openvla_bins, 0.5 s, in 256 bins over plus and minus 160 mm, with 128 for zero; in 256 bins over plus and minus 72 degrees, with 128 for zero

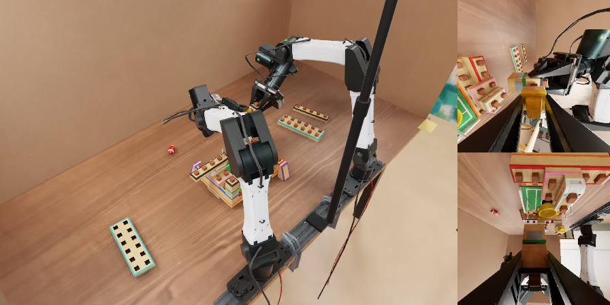R 90 -147 1138, -55 83 11, 68 52 -51, 31. L 52 -134 1102, 69 -23 69, 24 -82 -51, 31. Camera 912, 0 -71 -70

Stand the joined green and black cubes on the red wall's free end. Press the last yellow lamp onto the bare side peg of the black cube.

128 128 128 128 128 128 51 131 127 131 130 131 127 51
